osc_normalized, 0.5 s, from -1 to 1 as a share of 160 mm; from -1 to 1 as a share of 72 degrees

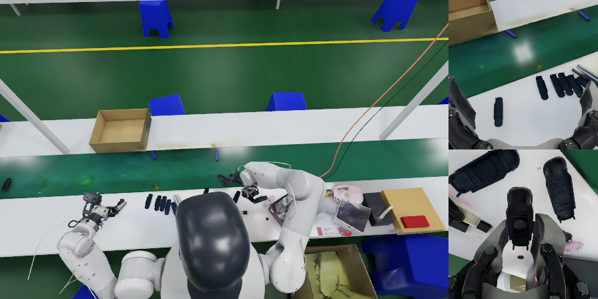R 408 -197 50, -1 0 -100, 63 -78 -1, 27. L 351 451 247, 90 -34 -28, -35 -94 0, 126. Camera -102 -30 1280, 56 -3 -83, -6 -100 0

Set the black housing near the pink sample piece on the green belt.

[0.659, -0.110, -0.051, -0.001, -0.001, 0.122, 0.73, 0.000, 0.000, 0.000, 0.000, 0.000, 0.000, -1.00]
